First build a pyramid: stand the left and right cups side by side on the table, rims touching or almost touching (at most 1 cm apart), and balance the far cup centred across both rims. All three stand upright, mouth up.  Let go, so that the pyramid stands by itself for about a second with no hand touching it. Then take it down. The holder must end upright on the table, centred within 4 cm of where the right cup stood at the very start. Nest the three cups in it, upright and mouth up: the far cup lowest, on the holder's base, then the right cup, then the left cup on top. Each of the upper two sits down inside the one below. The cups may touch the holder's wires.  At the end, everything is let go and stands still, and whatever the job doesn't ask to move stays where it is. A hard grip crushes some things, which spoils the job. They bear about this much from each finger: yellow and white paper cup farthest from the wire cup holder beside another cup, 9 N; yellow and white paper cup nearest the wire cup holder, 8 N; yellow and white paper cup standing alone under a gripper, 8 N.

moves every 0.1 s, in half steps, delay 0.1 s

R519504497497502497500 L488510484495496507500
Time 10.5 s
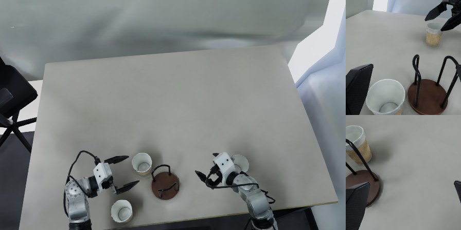C562 R523732329438548562574508567082e565726269 L465717319589519542542501409083e435721257

R537506494496502495500 L478520466492492512500
R560510490493504492500 L468524448489490518500
R567510489493506492500 L466520439490490519500
R567508489493506492500 L463520439490488519500e467478425
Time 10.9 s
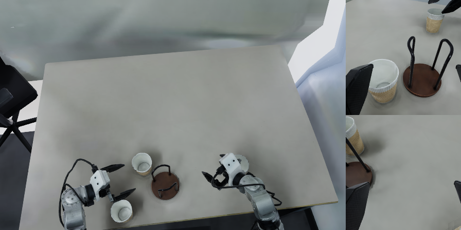C562 R532734328443553562576506565082e570724267 L460723311584531545547498412083e431721249

R567508489493504492500 L466520439491488521500e471474424
R573508490493504492500e545468464 L466518439491490521500
R577508489493506492500e543466461 L465516441493490519500
R546504492 L474506464498492513500
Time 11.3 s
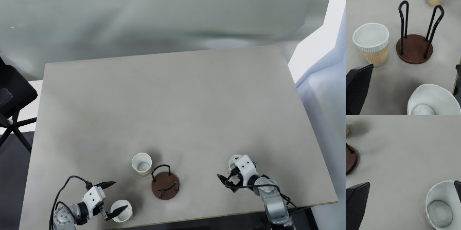C562 R546736325449560561578504562082e576720261 L453729299575546546554497416083e427718236

R540502494499502498500 L474506467496490514500
R546502495497504497500 L471508464495490515500
R556504494498506494500 L466516458492490518500
R548500498498506494500 L470510468497492515500e499478459
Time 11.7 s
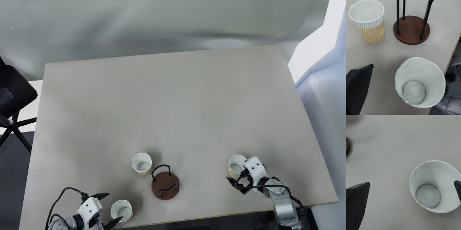C562 R552737324450562560579504561082e580716257 L449732292569554548559497419083e427716228

R538500499499504496500 L476508476498492513500e498478467
R533498498 L483504480498494510500
R530500498500504497500 L488498486501496507500
R527498501 L487502488500496506500
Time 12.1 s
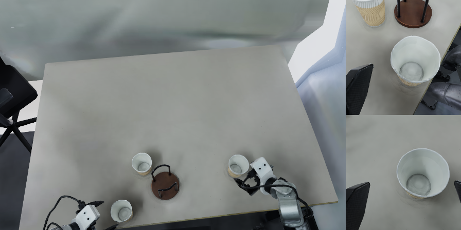C562 R557738323452564560580504560082e582715255 L446734288564560548561499421083e427713223

R524498500499504496500 L485504486498496507500
R523498499 L484506487498496507500
R524500498 L485506486498496507500
R521500497500504497500 L487506488498496507500
